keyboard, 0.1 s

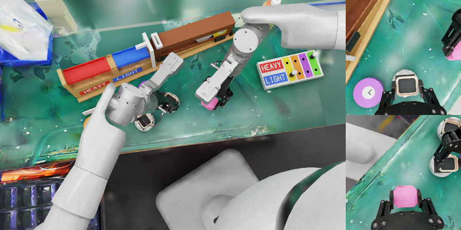R 112 873 247, -28 88 -38, -80 1 60, 44. L -13 896 254, 37 88 30, 78 -12 -61, 44. Camera 948, 0 97 22, 100 0 0

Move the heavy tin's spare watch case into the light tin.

R> x9 L> a1 f3 x11
